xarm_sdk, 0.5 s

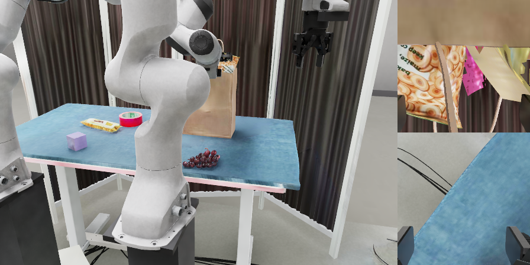R 418 -592 327, 0 1 -100, -65 76 1, 70. L 558 -249 306, 95 12 -29, -12 99 0, 85. Camera -652 -537 504, 89 26 -37, 28 -96 0
right.set_servo_cartesian([417.6, -592.1, 327.4, 179.5, 0.1, -139.3])
right.set_gripper_position(698)
left.set_servo_cartesian([558.2, -249.4, 305.6, 179.7, 73.2, -173.4])
left.set_gripper_position(847)

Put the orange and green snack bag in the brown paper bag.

right.set_servo_cartesian([417.7, -592.2, 327.6, 179.5, 0.1, -139.4])
right.set_gripper_position(702)
left.set_servo_cartesian([560.7, -258.9, 288.4, 179.5, 69.7, -154.7])
left.set_gripper_position(848)
